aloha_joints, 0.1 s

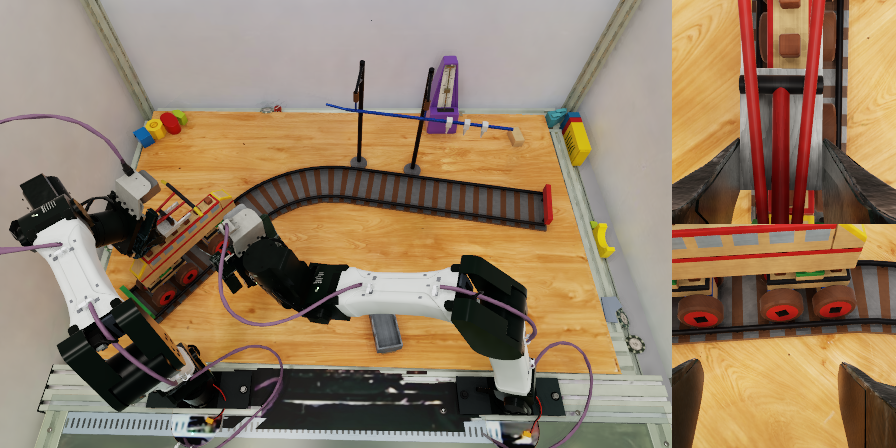R joints 75 112 83 12 28 8, 220 222 187, 67 70 -27, 72 -69 0, 73. L joints 39 74 67 -65 47 73, 260 391 192, 63 -43 -65, -62 -78 -9, 42. Camera -178 10 953, 51 3 -86, 2 -100 -2
[0.682, 1.284, 1.174, -1.138, 0.812, 1.273, 0.48, 1.305, 1.959, 1.442, 0.201, 0.482, 0.142, 0.84]

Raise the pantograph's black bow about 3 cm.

[0.688, 1.279, 1.144, -1.141, 0.833, 1.273, 0.33, 1.305, 1.959, 1.442, 0.201, 0.482, 0.142, 0.83]
